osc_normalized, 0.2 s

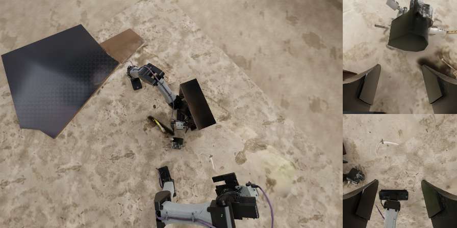R 277 -442 319, 47 1 -88, 1 -100 -1, 87. L 194 -108 24, -32 -86 -39, -94 34 1, 83. Camera 106 -180 1070, 7 20 -98, 95 -32 0

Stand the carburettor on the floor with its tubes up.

[0.000, 0.000, 0.000, 0.000, 0.000, 0.000, -1.00, -0.002, -0.003, 0.002, 0.003, 0.008, 0.003, -0.90]
